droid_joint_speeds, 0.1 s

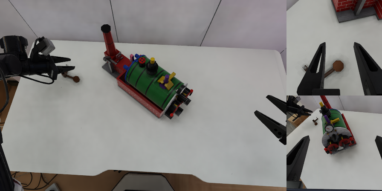R joints -23 94 -21 -54 68 8, 316 -301 279, 71 70 -11, 61 -68 -41, 97. L joints 13 146 -101 16 -52 49, 531 315 112, 47 -69 -55, -80 -59 6, 42. Camera 146 11 729, 39 1 -92, 4 -100 0

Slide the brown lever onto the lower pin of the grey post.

[0.00, 0.00, 0.00, 0.00, 0.00, 0.00, 0.00, 0.30, 0.14, 0.21, -0.21, -0.29, 0.36, 0.55]
